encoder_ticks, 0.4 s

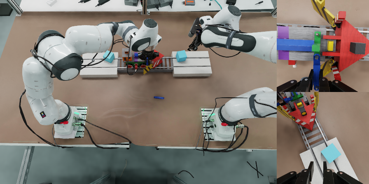R joints 22 -21 2 -150 20 141 -56, 408 -300 263, 12 28 -95, 91 -41 -1, 22. L joints -56 27 0 -99 -1 125 -60, 364 -22 168, -1 1 -100, 6 -100 -1, 13. Camera -248 14 1157, 36 2 -93, 1 -100 -2
2303,1810,2074,346,2277,3655,1416,22,1412,2354,2050,916,2032,3473,1366,13

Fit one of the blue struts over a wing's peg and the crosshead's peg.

2303,1809,2074,346,2277,3655,1416,22,1412,2353,2050,915,2032,3474,1366,26
